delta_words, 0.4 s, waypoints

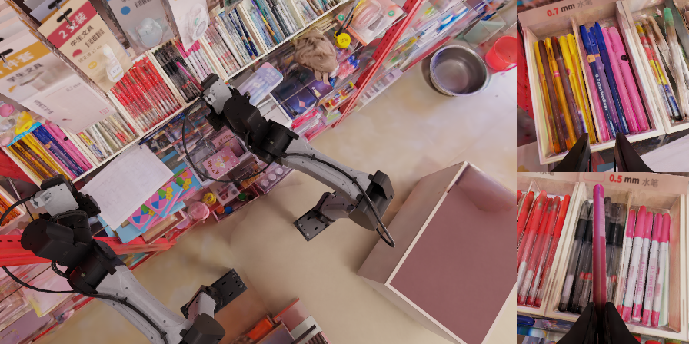R -134 714 367, -67 27 69, 70 -8 71, 8. L -450 702 123, -49 36 80, 87 19 45, 18. Camera 802, 0 98 22, 100 0 0

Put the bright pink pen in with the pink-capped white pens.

R left 7 up 7 away 76 cw 9 tipleft 5 close 8 L right 0 close 1
